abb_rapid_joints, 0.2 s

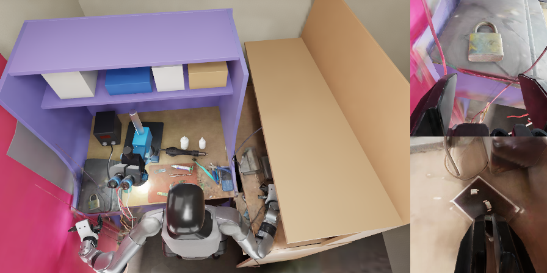R joints 21 -34 -32 -4 26 36 31, 181 -363 14, 72 -2 -70, -5 -100 -2, 6. L joints 54 48 21 28 -74 -28 -44, 53 449 64, 87 23 -44, 26 -97 1, 57. Camera -181 -48 1204, 50 -1 -87, -1 -100 0
T_ROB_R: MoveAbsJ [20.7,-33.7,-31.8,-4.2,25.7,35.8,31.4], vmax, fine, tool0;
T_ROB_R: g_MoveTo 6.0;
T_ROB_L: MoveAbsJ [53.8,47.8,21.1,28.4,-73.9,-28.2,-43.9], vmax, fine, tool0;
T_ROB_L: g_MoveTo 57.0;

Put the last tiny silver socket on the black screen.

T_ROB_R: MoveAbsJ [21.7,-34.2,-32.5,-3.1,25.2,34.7,32.1], vmax, fine, tool0;
T_ROB_R: g_MoveTo 18.6;
T_ROB_L: g_MoveTo 57.8;
